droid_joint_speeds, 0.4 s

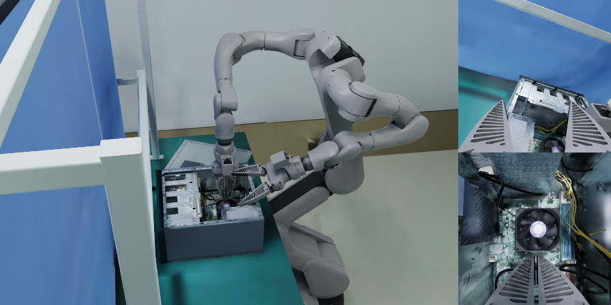R joints 23 -11 -113 -100 82 -59 6, 377 80 73, 0 15 -99, 100 4 1, 3. L joints 142 -17 -10 -168 -17 31 -12, 351 259 258, 93 -1 -37, 10 -95 29, 119. Camera 511 1573 1314, -8 -82 -56, -100 10 0

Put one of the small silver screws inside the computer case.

[-0.09, 0.04, -0.06, 0.09, -0.08, 0.07, 0.01, 1.00, 0.00, 0.00, 0.00, 0.00, 0.00, 0.00, 0.00, 0.01]
